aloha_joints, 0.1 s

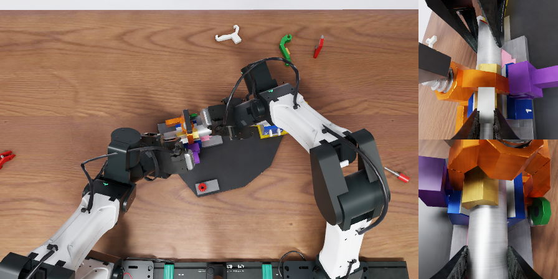R joints 22 118 78 -32 -44 -79, 359 14 69, -4 72 -69, 96 23 18, 30. L joints -14 75 25 12 24 65, 308 101 103, 60 -58 -56, -76 -19 -62, 12. Camera 41 24 908, 32 0 -95, 0 -100 0
[-0.248, 1.306, 0.433, 0.216, 0.427, 1.136, 0.12, 0.376, 2.056, 1.357, -0.561, -0.766, -1.385, 0.31]

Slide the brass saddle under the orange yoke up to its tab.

[-0.233, 1.294, 0.433, 0.190, 0.438, 1.146, 0.00, 0.376, 2.056, 1.357, -0.561, -0.766, -1.385, 0.00]
